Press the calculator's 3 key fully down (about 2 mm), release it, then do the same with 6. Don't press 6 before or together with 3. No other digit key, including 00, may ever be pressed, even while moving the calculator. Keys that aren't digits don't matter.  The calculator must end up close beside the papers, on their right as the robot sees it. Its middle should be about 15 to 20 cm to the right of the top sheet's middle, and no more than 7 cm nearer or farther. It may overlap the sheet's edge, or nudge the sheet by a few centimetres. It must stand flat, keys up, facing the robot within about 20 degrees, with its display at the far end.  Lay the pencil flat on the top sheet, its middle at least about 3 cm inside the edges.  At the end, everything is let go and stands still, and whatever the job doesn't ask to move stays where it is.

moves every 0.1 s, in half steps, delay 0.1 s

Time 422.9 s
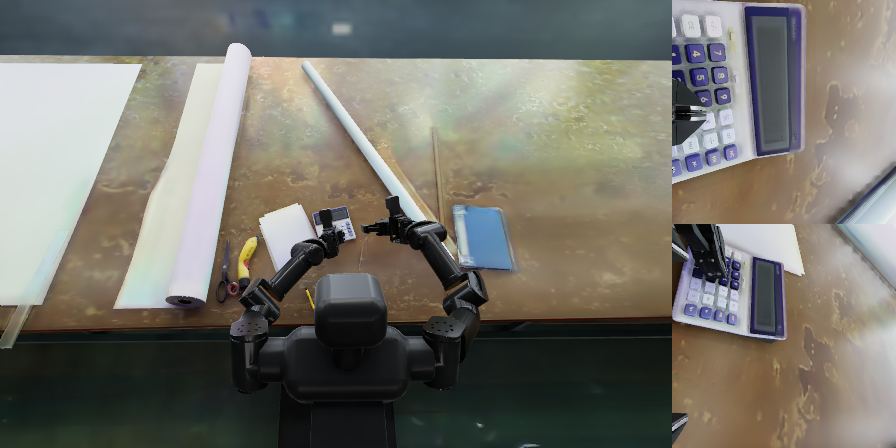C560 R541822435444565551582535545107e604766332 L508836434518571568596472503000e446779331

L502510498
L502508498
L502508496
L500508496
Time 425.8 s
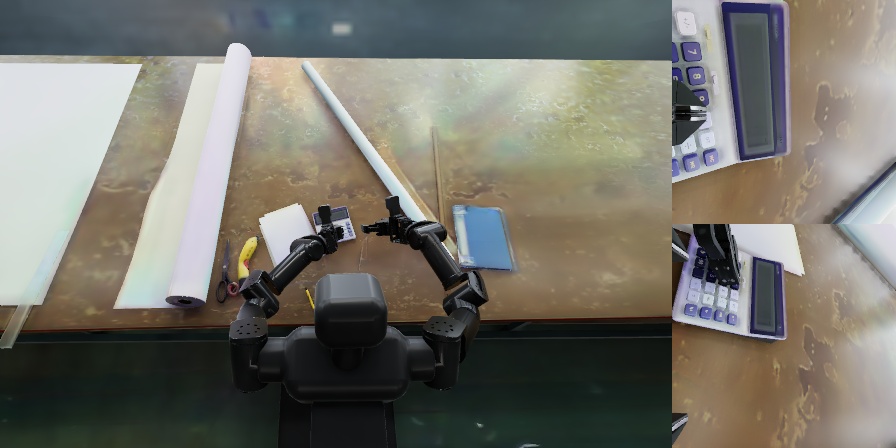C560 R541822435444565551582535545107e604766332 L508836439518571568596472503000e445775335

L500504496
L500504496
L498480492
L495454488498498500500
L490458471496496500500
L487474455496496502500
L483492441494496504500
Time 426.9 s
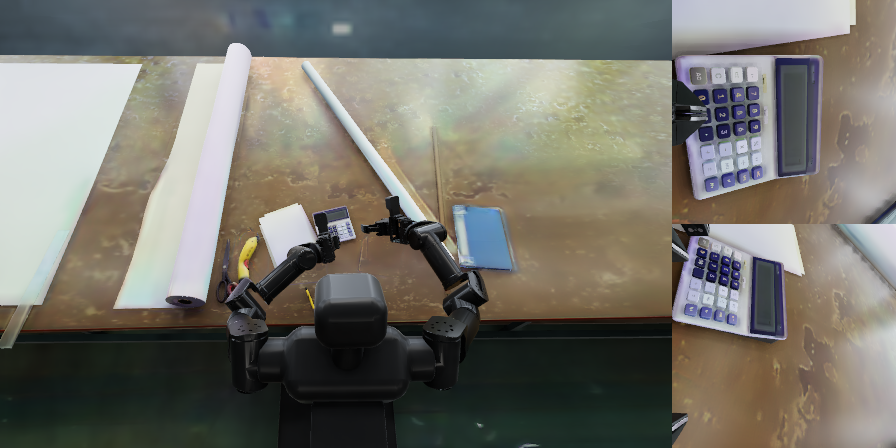C560 R541822435444565551582535545107e604766332 L500831420509578562597479513000e434780327

L483490443492494502500
L481492443492494502540
L483492443494494502540
L481496441494494504531
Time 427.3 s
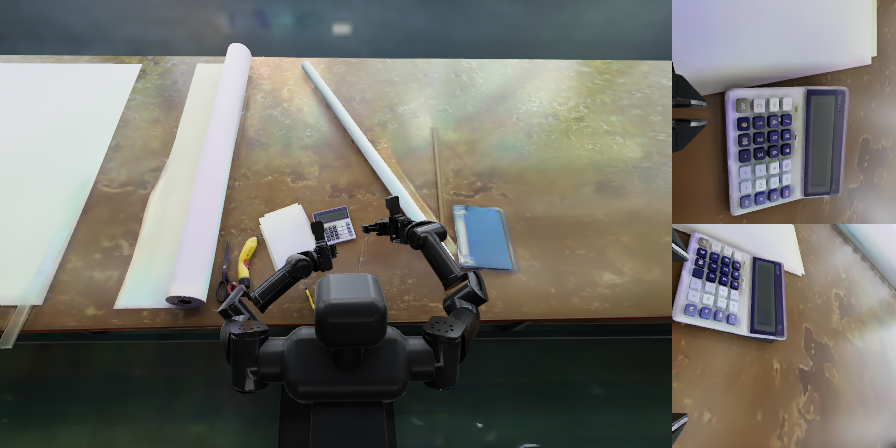C560 R541822435444565551582535545107e604766332 L495830408504582557597483518028e429782320

L483498441494494504512
L483498441494494502500e488516461
L483498441492494502500e488516459
L481500441492492502500
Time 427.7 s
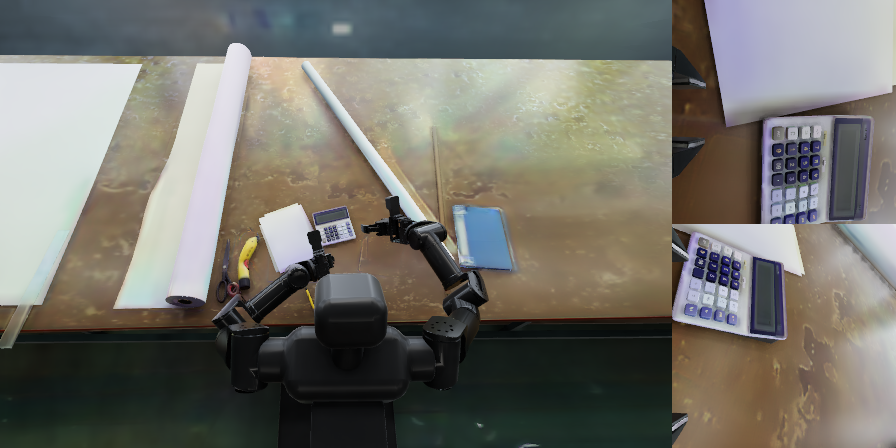C560 R541822435444565551582535545107e604766332 L491831395498585552596488524039e425785313

L481500441494492502500
L483502441492494504500
L483504441492494504500
L483502441494494502500
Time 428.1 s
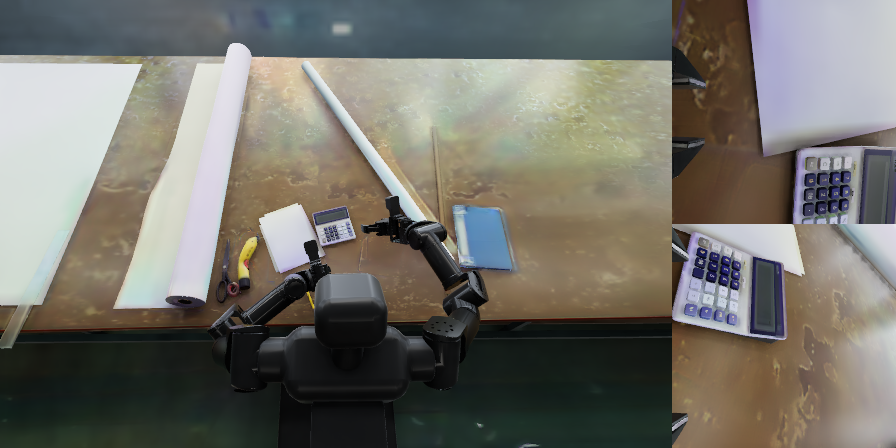C560 R541822435444565551582535545107e604766332 L487832383493588547595492529039e422786306

L482504439494494502500
L483504445494494502500
L487504455494494502500
L490502463494496502500e431422586
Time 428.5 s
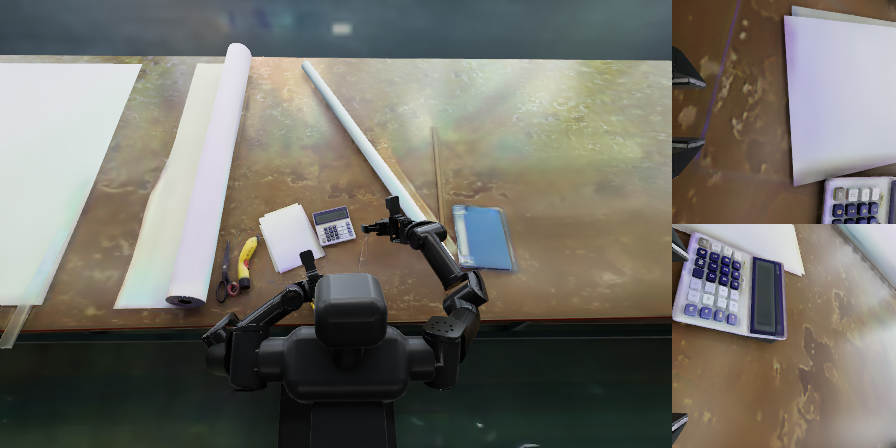C560 R541822435444565551582535545107e604766332 L483834372490590542594495534039e417784304

L493496484e451432581
L492492492502502506500
L499496484
L497498484498500502500
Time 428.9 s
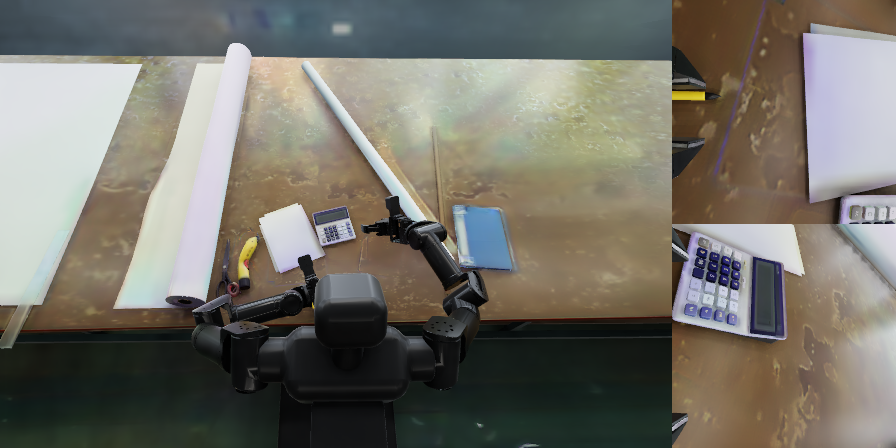C560 R541822435444565551582535545107e604766332 L481834368487591540594498535039e409774314

L495498486
L494496492
L497498490500498500500
L499498490e497478524
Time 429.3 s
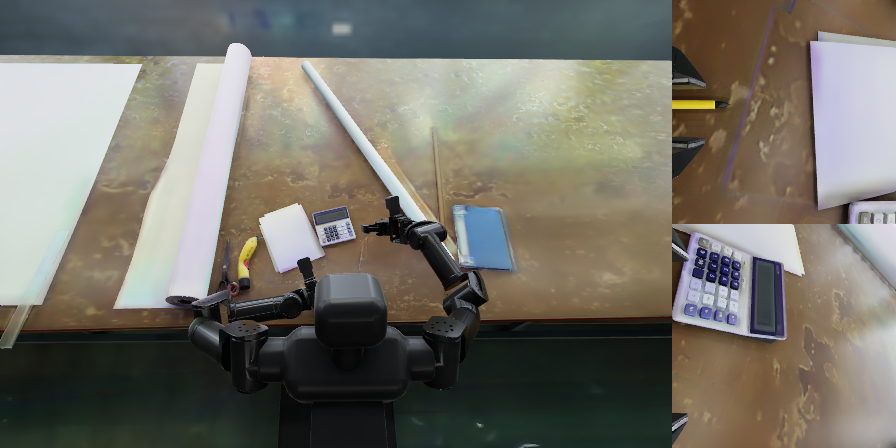C560 R541822435444565551582535545107e604766332 L480835365486591539593499536039e408771317

L497496490498498500500
L498496494
L500498498
hold
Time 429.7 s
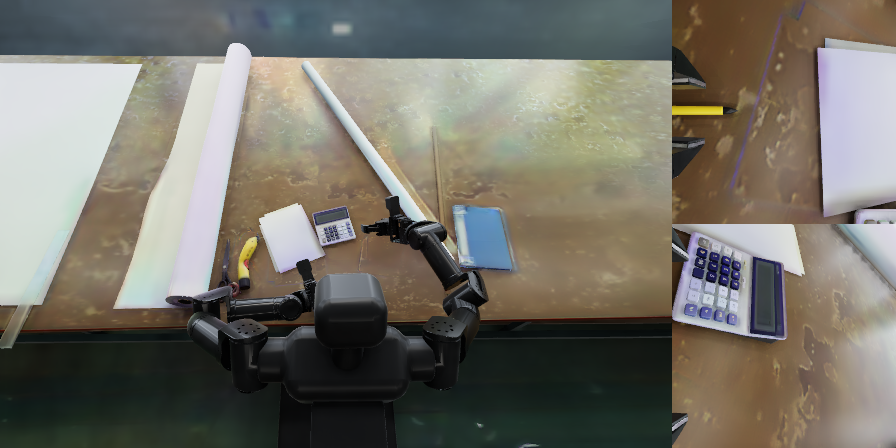C560 R541822435444565551582535545107e604766332 L480835363485591538593500537039e407769319

hold
L500496502
L500496502
hold
hold
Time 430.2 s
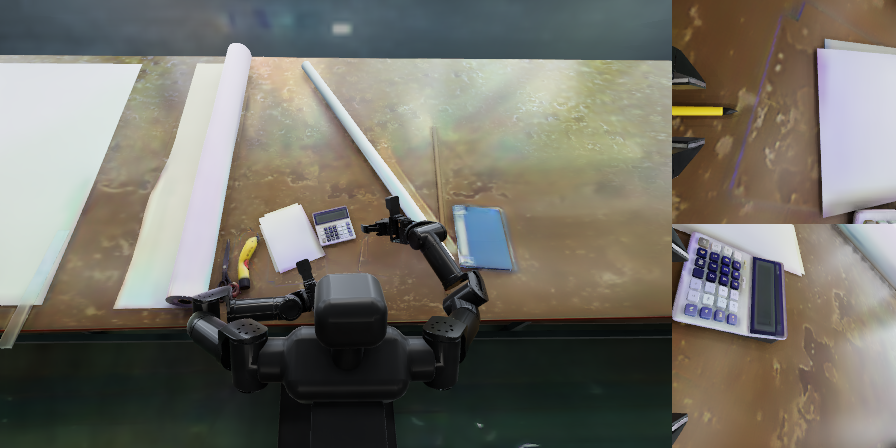C560 R541822435444565551582535545107e604766332 L480834363486591538593499537039e407769319

hold
L502514492
L503528486502498502500
L503534484
L505534488
L502528496
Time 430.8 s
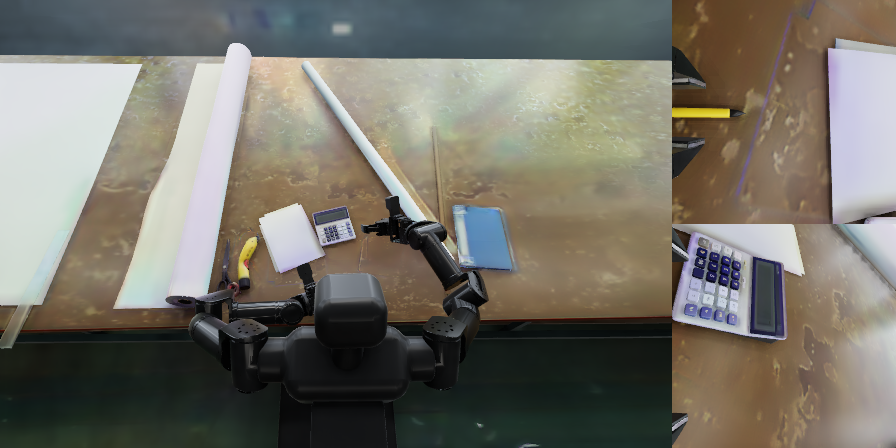C560 R541822435444565551582535545107e604766332 L480840362484591539593500538039e409771318

L502526498e508500508
L502514498498500500461e505496510
L502504500500500500461
L502500502500500500473
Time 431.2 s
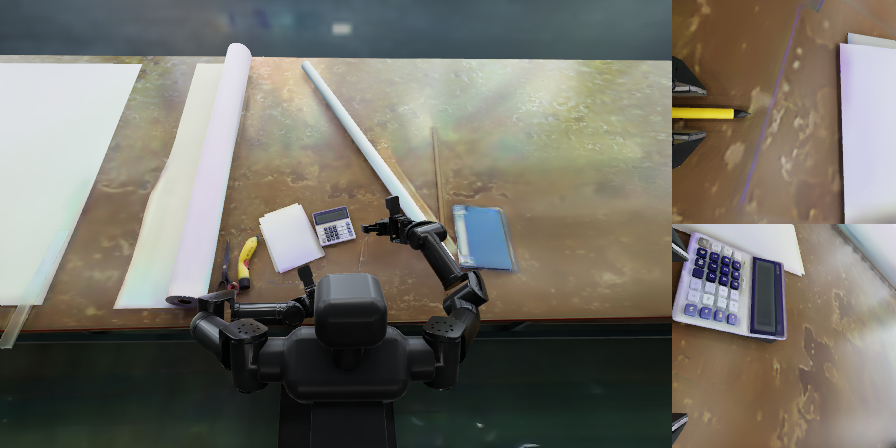C560 R541822435444565551582535545107e604766332 L480843361484591538592500538008e409771319

L502502500500500500492
L502502500500500500493
L502502500500502500493
L500502498500502500493
L500472498
L500442498
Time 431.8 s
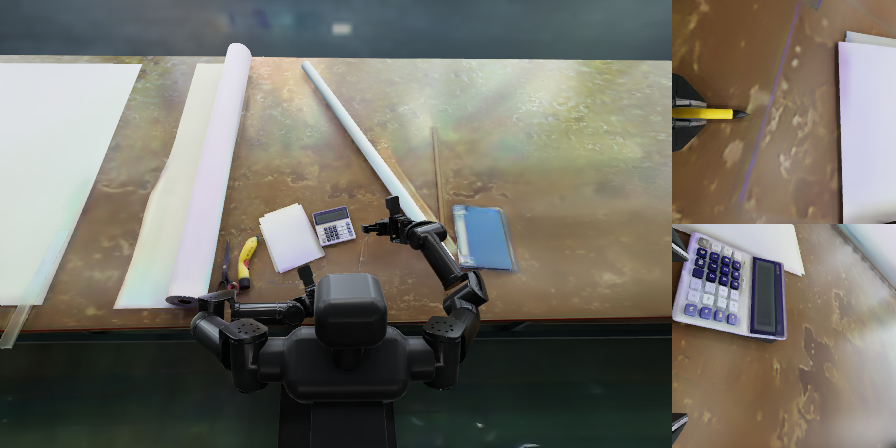C560 R541822435444565551582535545107e604766332 L480841361484591538593500538008e409770320

L502452504
L502480506e499482520
hold
hold
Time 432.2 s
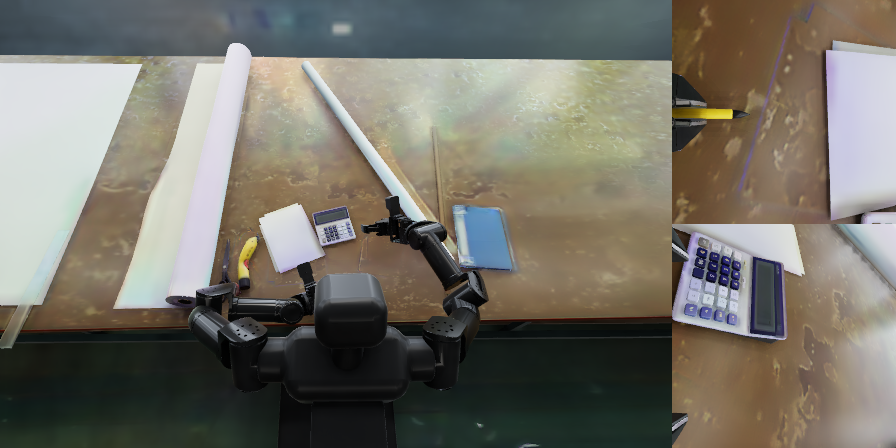C560 R541822435444565551582535545107e604766332 L480836361484591538593500537008e408766323

hold
hold
L493500524
L483500547
L474496567
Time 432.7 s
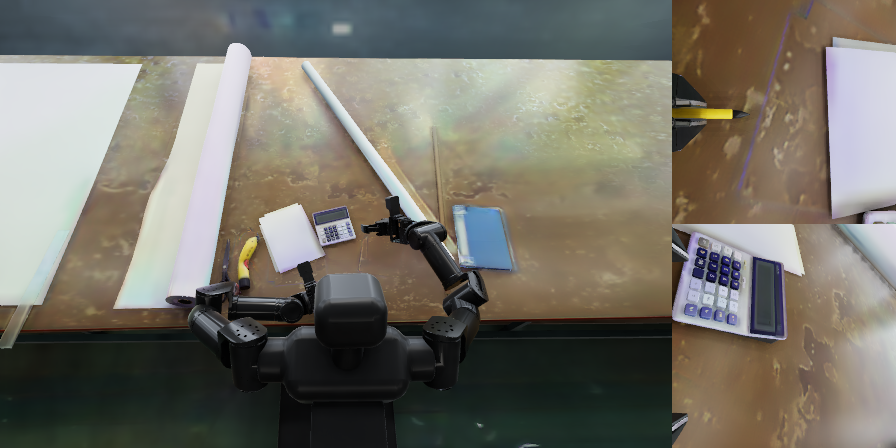C560 R541822435444565551582535545107e604766332 L480836365486592538593500537008e408765324

L474496567
L474498565
L474498563
L474498563
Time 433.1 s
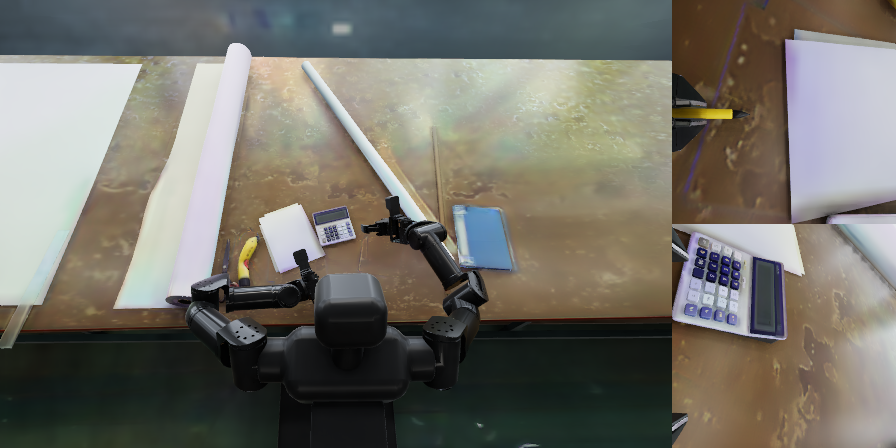C560 R541822435444565551582535545107e604766332 L475836376485591538593500537008e407761327

L474498565
L474498565e501474522
L474496565e503474522
L476496563
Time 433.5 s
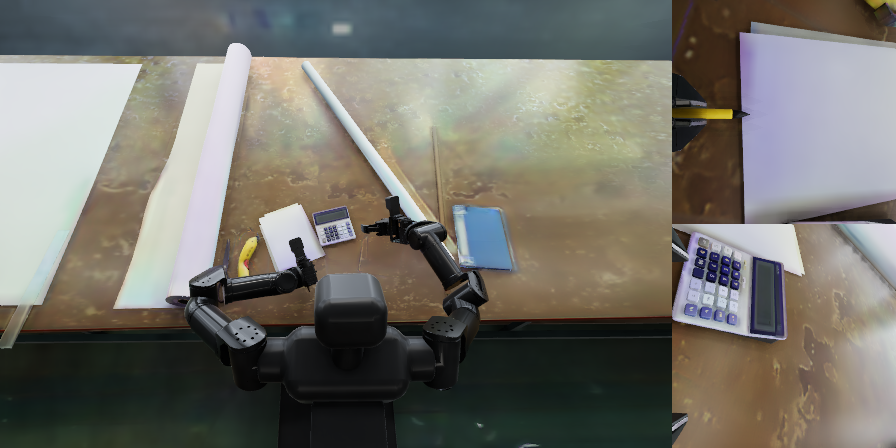C560 R541822435444565551582535545107e604766332 L471836389485591538593500537008e407757330

L478498561
L478498563
L478496563
L476496563
